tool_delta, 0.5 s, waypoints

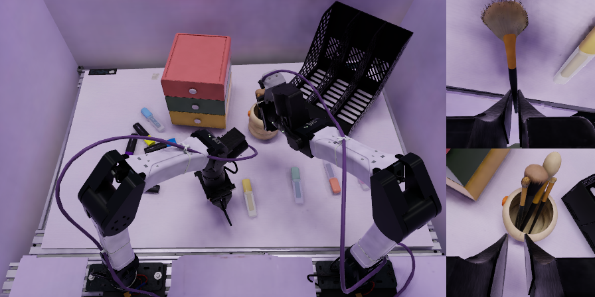R 104 783 605, -31 48 82, 92 -6 38, 19. L -28 882 365, 4 100 -1, 92 -3 38, 6. Camera 942, -2 85 53, 100 3 0

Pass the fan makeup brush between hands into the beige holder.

R513425377579492500516 L528545410420501527494
